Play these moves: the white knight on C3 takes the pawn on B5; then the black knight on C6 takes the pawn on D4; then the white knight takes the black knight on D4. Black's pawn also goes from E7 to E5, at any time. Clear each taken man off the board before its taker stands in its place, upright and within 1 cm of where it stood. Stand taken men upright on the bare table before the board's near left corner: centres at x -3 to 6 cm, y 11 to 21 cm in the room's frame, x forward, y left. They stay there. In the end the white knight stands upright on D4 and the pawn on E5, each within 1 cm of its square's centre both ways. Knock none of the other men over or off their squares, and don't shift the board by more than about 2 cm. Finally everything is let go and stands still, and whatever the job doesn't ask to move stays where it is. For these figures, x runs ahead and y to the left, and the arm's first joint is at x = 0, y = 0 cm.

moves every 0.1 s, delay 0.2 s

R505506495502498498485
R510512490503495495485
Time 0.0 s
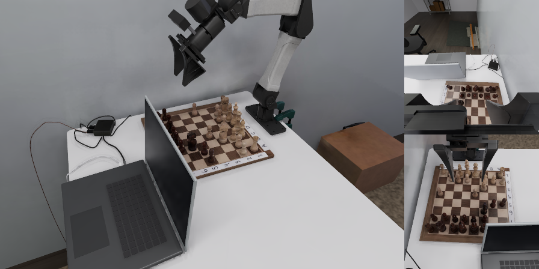C538 R483598444429564470462501592074

R524529476507489488479
R536546466511484482493
R545563460515481476475
R549574462518480473495
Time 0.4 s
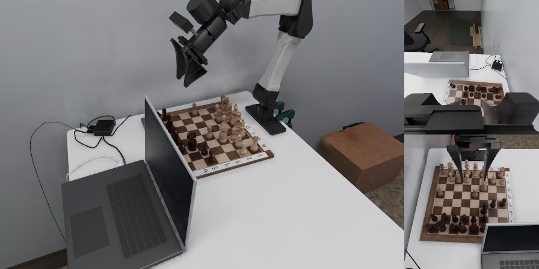C538 R487600436435567464453500588035

R542580476518485476490
R535579487516490481509
R522570499511495488500
R510559502507499494500
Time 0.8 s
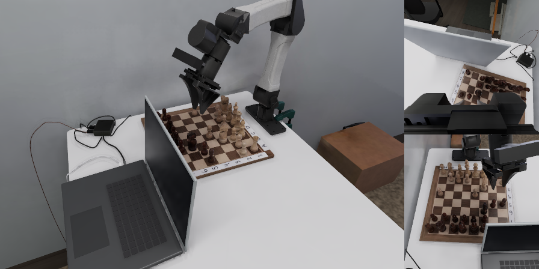C538 R500620424459584464435501576029

R500542501503500498500
R497531499
R496520499
R498515500
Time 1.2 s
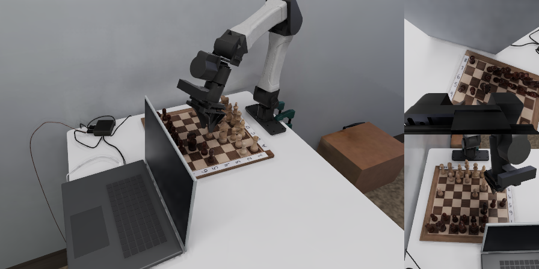C538 R503633424464587467434501575029

R500513502
R502514503503501498500
R504513504503501497500
R503509504503501498500
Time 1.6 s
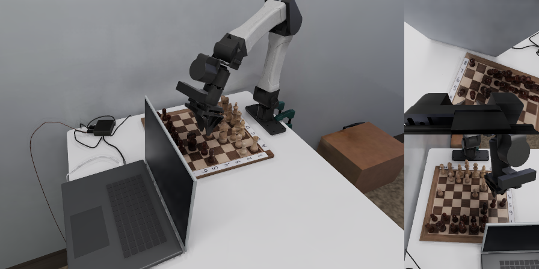C538 R502635423463586466434501575029

R501503503
hold
hold
hold
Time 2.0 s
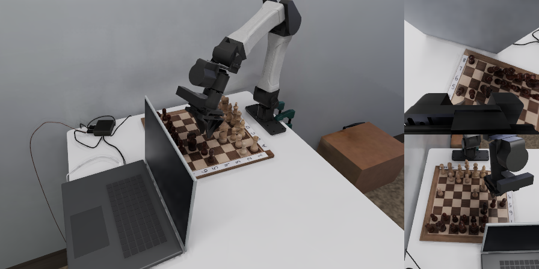C538 R503637424464588468434500575029

R499508501
R498516502
R497529502
R496538500
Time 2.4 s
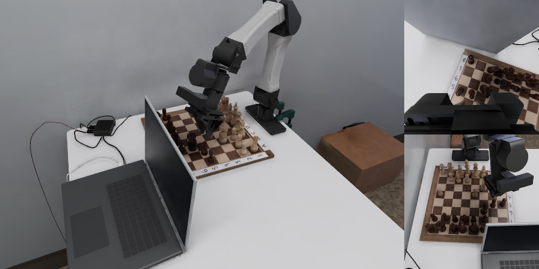C538 R503639424464588469434499575029

R494531498
R493520496497499502500
R490504493496499504500
R490497493496499504500
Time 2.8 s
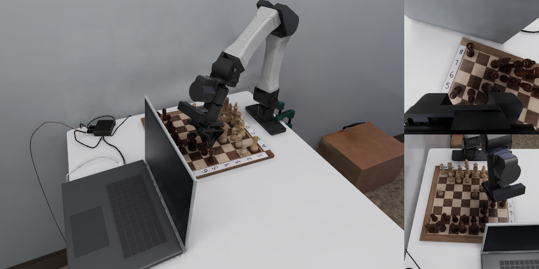C538 R504650426467590472435499576029

R493496494497499503500
R495497496498499502500
R497498497
R497498498
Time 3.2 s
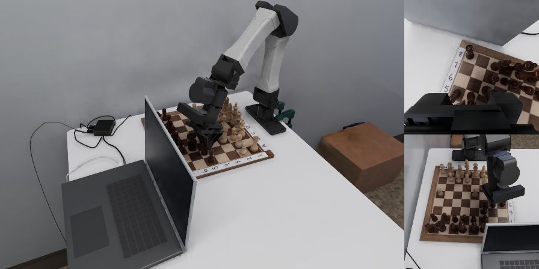C538 R503651425464589470435499576029

R498499498
R498499499
R499499499499499500478
R499500500500499500478
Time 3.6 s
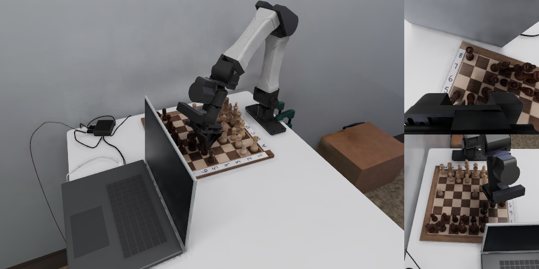C538 R502650425463588469435499576029

R500500500500499500489
R501500499500500500494
R501500499499500500494
R501500499499500500494
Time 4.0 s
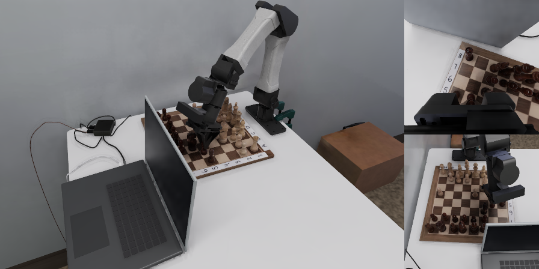C538 R502650425463588469434499575014

R503492499
R505484500500499499490
R520466502500493499490
R533446503499487500490
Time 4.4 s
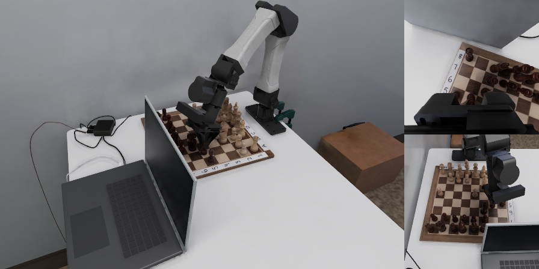C538 R502650425464588469434499575014

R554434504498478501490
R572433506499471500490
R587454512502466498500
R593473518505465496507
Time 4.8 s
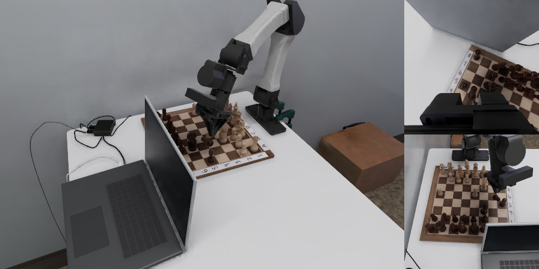C538 R513633424466585460422499563000

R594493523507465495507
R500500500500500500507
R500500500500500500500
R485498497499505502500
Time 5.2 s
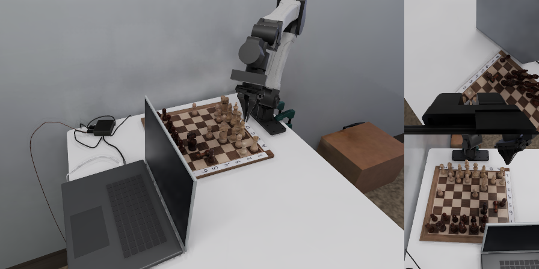C538 R539623425483584448405500531005

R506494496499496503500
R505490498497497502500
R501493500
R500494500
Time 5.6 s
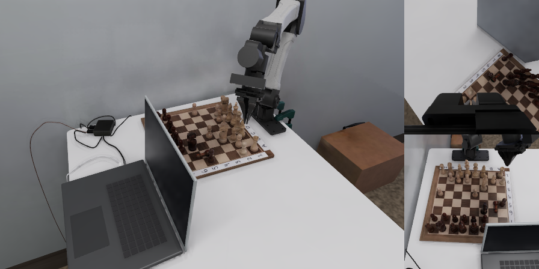C538 R534625424480585451407499537005

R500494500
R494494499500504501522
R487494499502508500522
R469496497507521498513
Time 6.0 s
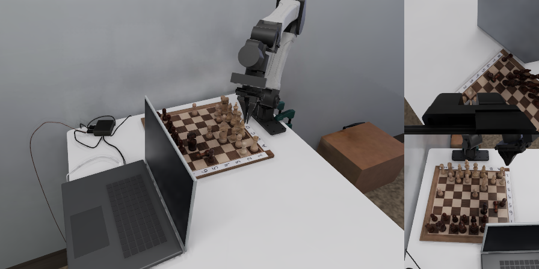C538 R534625424480585451407499537014

R454500496513532496500
R440504497518543493500
R435505499520549491500
R439514502518548490500
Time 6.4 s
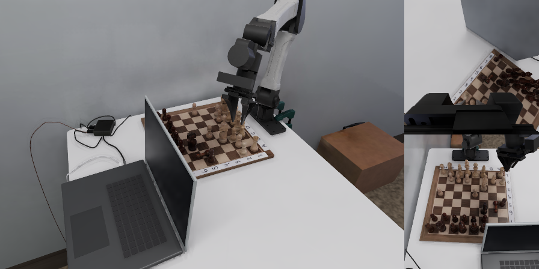C538 R522623420473589463417498556027

R447523505517545490500
R467537509514535491500
R481544510511526492500
R494537509507516495500
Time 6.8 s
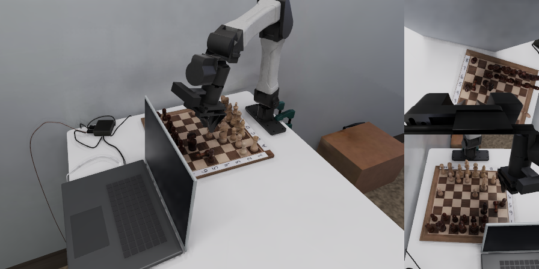C538 R502629418471595490448493585027

R498529506504510498500
R499520504503507500500
R498514503502505500500
R497511502502504500500
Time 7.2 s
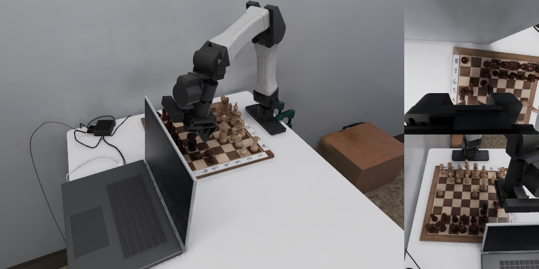C538 R501636419475597497457491590027

R498510503503503500500
R499510504503503500500
R499510504503503500500
R500510504503503499500
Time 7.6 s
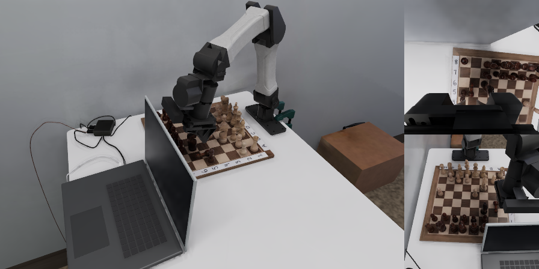C538 R500637419474596497458491590027

R500507503502502499500
R500503502
hold
hold
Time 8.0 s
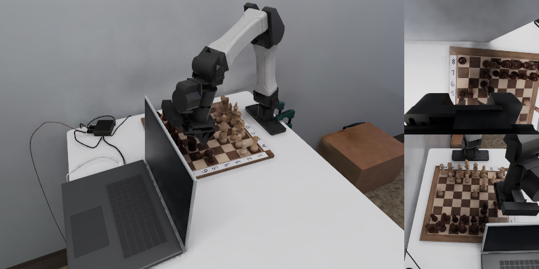C538 R500639420475597500460489591027

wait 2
R496502499501500500500
R492505498501500499500
R490513497501500498500
R488518496501500498500
R489520494500499498500
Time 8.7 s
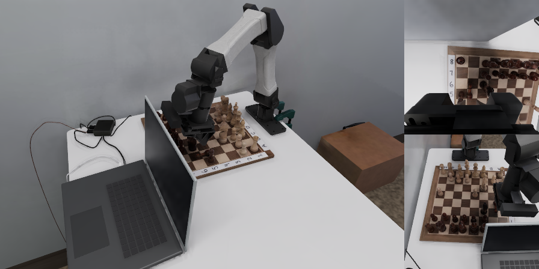C538 R499642421476597502461488591027

R491521493499499498500
R494521494
R497522495499498498500
R500521497500498497500
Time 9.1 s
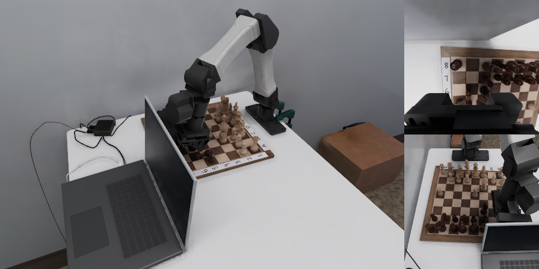C538 R497648420478597504463487592027

R500520497500498497500
R500516497499498497500
R500512497499497497500
R501508497499497497500
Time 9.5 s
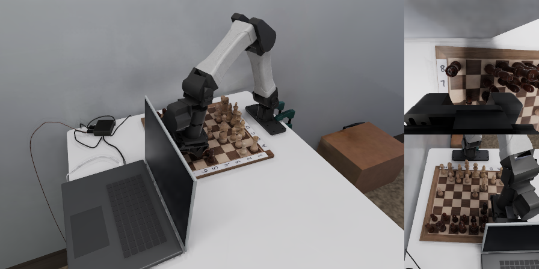C538 R496654420479598506463487592027

R501505496499497498500
R502504496499497498500
R502503496499497498500
R503503497499497498500
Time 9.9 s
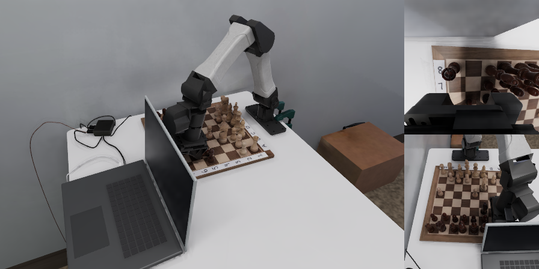C538 R496655420479598506463487592027

R503503497499497497500
R503502497499498498500
R502502498
hold
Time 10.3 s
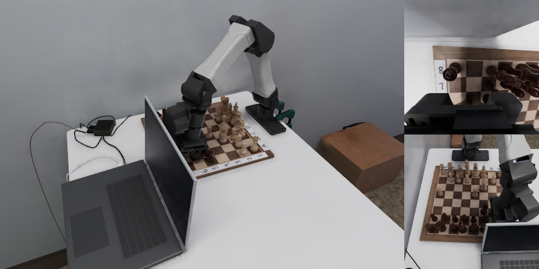C538 R496656420481598505462488592027

hold
hold
R501500499500500500495
R501501498500500500495
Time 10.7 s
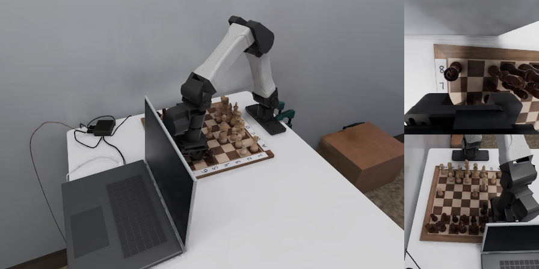C538 R496656420481598504461488591027

R501501499500500500483
R500501499500500500489
R500500500500500500492
R500500500500500500494
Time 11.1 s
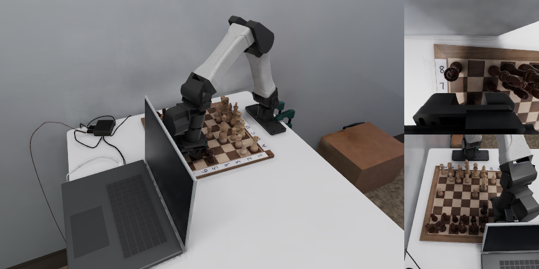C538 R496656420481598504461489591014

R500500500500500500494
R500500500500500500494
R501492501
R503484501
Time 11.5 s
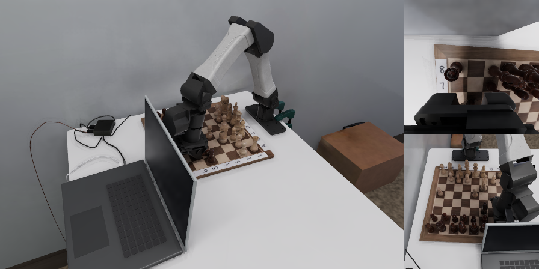C538 R496656420481598504461489591014

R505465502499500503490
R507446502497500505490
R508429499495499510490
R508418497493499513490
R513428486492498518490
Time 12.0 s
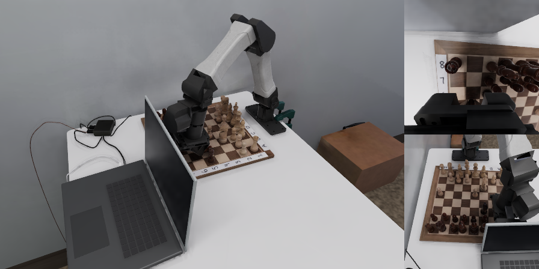C538 R499649421481598504460489591014

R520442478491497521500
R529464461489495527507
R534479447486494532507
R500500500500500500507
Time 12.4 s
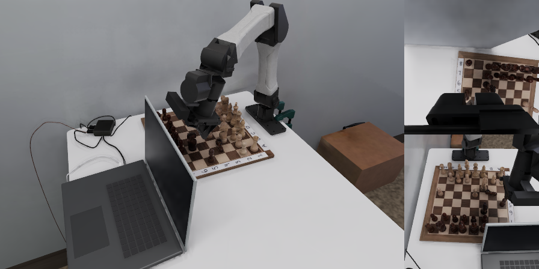C538 R503632414465593493455490589000

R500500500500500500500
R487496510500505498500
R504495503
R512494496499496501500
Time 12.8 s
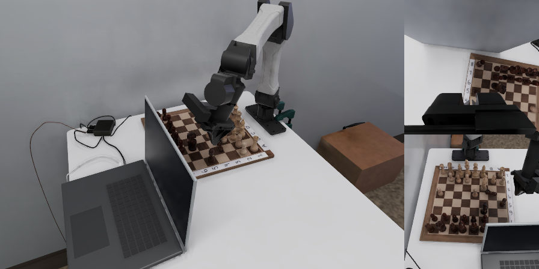C538 R508632408458590489452488587005

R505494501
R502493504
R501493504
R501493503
